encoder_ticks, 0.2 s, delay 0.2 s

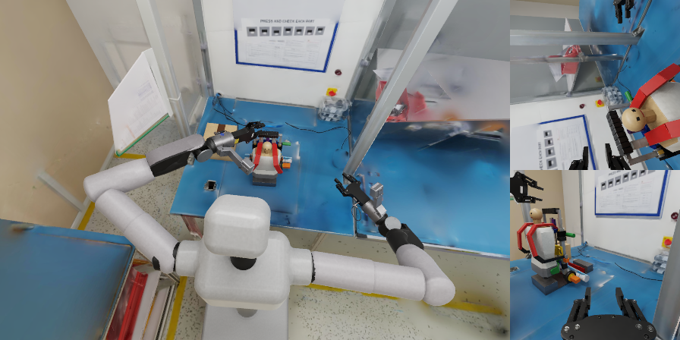R joints 46 101 -88 -97 93 -43 43, 409 -364 156, 76 65 0, 65 -76 0, 38. L joints -113 53 105 -114 -13 7 -14, 498 -16 335, 62 -74 -26, -14 22 -97, 26. Camera -199 -34 1173, 52 3 -85, 7 -100 1
2569,3194,1045,941,3107,1555,2541,38,758,2654,3241,755,1903,2125,1888,26

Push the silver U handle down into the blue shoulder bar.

2569,3194,1045,941,3107,1555,2541,38,739,2706,3238,721,1900,2109,1869,27
